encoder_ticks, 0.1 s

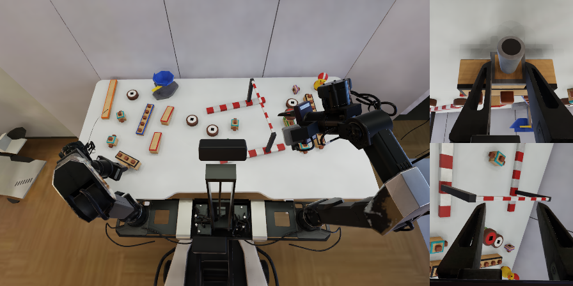R joints 22 78 -89 60 21 -92, 207 -181 279, 44 56 -71, 69 30 66, 48. L joints 45 77 -30 34 -25 -111, 155 382 41, 42 -21 -88, 45 89 0, 31. Camera -173 1 859, 47 3 -88, 3 -100 -2
2298,2936,1034,2735,2291,1006,48,2558,2926,1702,2433,1761,788,31

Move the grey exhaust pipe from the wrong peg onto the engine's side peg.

2298,2936,1034,2735,2291,1006,48,2550,2932,1726,2400,1769,768,0
